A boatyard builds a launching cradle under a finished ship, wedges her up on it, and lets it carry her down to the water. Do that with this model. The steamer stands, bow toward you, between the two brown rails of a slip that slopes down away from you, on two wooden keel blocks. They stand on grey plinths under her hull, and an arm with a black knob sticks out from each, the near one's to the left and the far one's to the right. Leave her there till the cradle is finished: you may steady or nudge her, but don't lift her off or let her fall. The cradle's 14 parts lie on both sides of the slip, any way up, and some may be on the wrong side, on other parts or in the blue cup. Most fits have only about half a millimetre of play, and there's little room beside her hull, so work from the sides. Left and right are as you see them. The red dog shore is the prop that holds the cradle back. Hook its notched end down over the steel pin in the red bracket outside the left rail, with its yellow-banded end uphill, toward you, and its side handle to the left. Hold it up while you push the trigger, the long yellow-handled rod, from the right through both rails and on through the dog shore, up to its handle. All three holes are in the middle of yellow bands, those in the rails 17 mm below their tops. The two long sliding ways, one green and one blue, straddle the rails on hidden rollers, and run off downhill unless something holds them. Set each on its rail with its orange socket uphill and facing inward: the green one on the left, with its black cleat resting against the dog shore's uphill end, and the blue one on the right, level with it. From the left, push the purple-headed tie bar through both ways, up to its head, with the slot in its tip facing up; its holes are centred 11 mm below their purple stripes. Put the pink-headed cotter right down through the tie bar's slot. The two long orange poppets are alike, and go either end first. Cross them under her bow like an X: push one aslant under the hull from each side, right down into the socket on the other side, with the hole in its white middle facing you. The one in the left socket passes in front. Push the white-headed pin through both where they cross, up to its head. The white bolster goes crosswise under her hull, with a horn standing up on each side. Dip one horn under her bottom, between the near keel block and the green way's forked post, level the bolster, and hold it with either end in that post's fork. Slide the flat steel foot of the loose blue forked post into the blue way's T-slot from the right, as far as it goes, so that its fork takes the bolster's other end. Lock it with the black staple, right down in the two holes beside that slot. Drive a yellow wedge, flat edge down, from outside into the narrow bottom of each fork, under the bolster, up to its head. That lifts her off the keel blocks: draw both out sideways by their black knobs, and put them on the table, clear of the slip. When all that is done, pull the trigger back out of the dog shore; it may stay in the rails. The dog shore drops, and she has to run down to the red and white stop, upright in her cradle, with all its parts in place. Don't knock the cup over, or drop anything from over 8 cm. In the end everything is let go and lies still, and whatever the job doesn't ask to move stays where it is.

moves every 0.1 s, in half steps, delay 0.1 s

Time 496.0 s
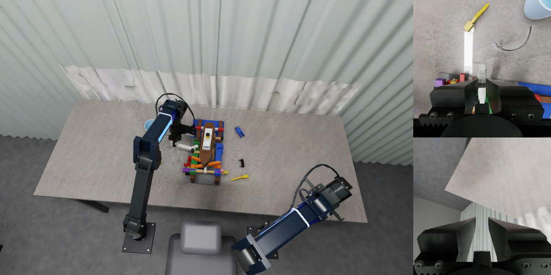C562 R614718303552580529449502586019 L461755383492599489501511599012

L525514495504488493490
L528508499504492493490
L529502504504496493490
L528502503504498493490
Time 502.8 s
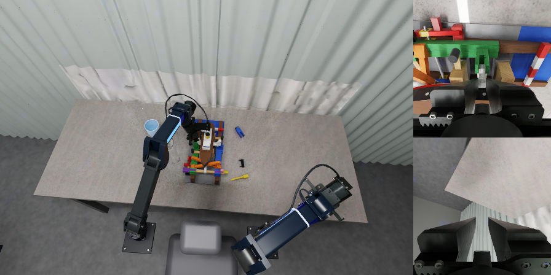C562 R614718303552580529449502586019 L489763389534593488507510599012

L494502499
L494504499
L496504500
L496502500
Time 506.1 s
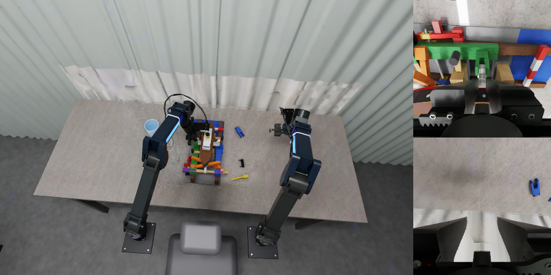C562 R596745393503586551400502503047 L488763389534594489507509599012

R496510507
R496510503
R497510501
R496510500
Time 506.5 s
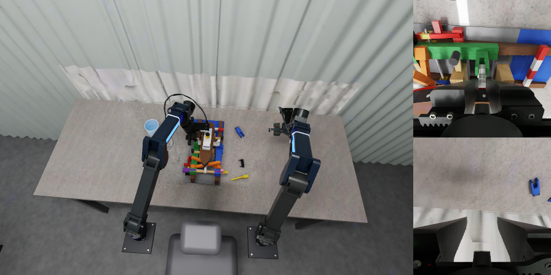C562 R595745394503586551400502501047 L488763389534594489507509599012

R495510502
R496508500
R497506501
hold
hold
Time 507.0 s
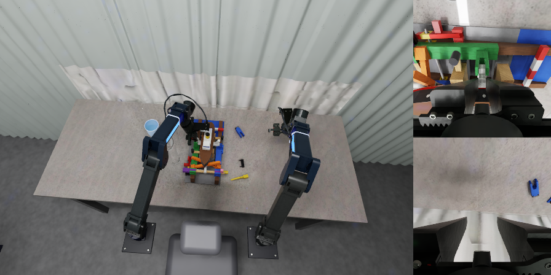C562 R595746394502586551400502501047 L488763389534594489507509599012

hold
hold
R494504506500496500500
R486510513
R465530531499488502500
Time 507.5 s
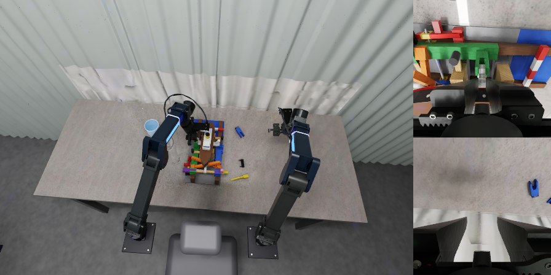C562 R595746394501586551400502500047 L488763389534594489507509599012

R450544548499482502500
R427558556499474502500
R421562555500474500500
R420564553500474500500
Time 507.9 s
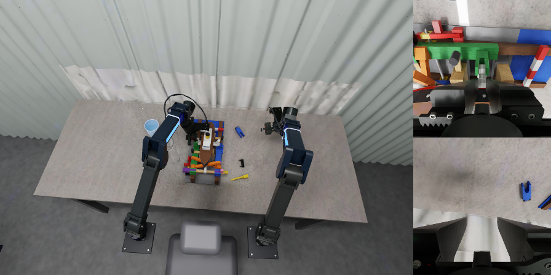C562 R585756403494587550401500488047 L488763389534594489507509599012

R419566550500474500500
R417568542500474500500
R415568536500474500500
R416568530500476500500
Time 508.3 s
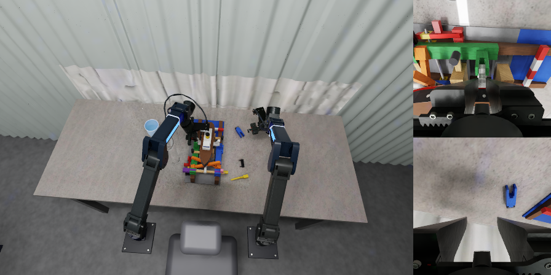C562 R569769411486587548404500471047 L488763389534594489507509599012

R417566524500476500500
R429562519500480500500
R441560516500484500500
R463556514500490500500
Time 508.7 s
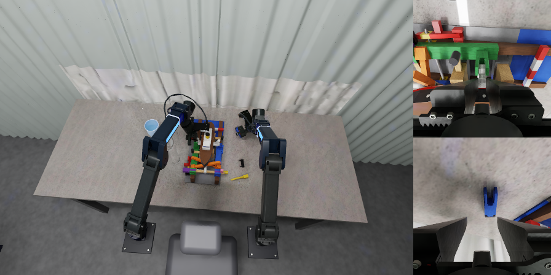C562 R553782415479587545410500457047 L488763389534594489507509599012

R482554513
R496544512
R497536510
R499522506
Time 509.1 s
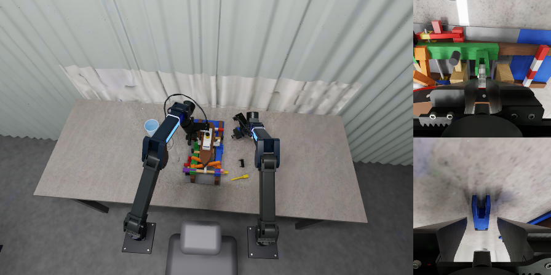C562 R549791418477587544411500454047 L488763389534594489507509599012

R500514504
R502508501
R502504501
R501504498500502500460
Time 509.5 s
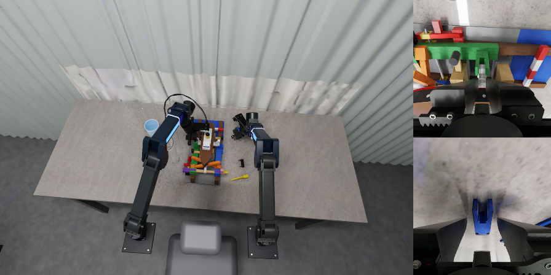C562 R549793418477587544411500454047 L488763389534594489507509599012

R501504498499502502460
R501504498499500502465
R501502498500500500477
R499504497498500499477
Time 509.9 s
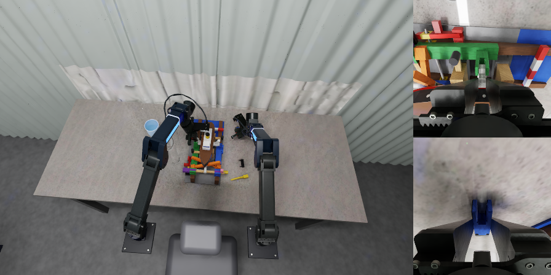C562 R549793418477587544411500454023 L488763389534594489507509599012

R499502497498500499477
hold
hold
hold
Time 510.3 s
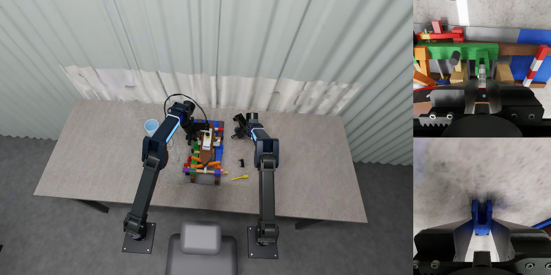C562 R549793418477587544411500454023 L488763389534594489507509599012

hold
R501492498
R503484499
R501464494496504503490
R499446493497506505490
R494444474488516518490
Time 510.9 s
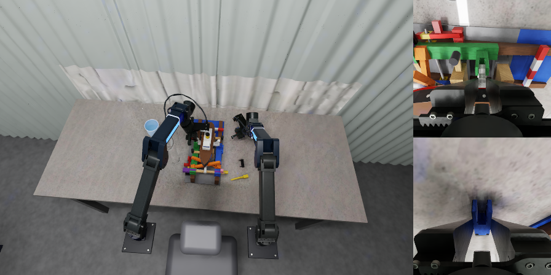C562 R549791417477588542411498455023 L488763389534594489507509599012

R487458452477528531490
R480474423463540544490
R481478413456548549490
R478470409451552549490
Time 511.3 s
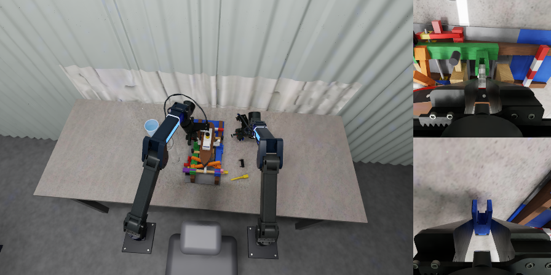C562 R547785408470589534407480470023 L488763389534594489507509599012

R477464411450554546490
R473462411447554544490
R473460411446554542490
R475464423444554541490
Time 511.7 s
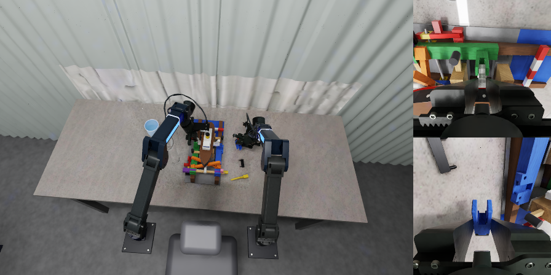C562 R543780391455587517413452512023 L488763389534594489507509599012

R477466438444556538490
R480476469444556536490
R482484491444558536490
R483492507443556535490
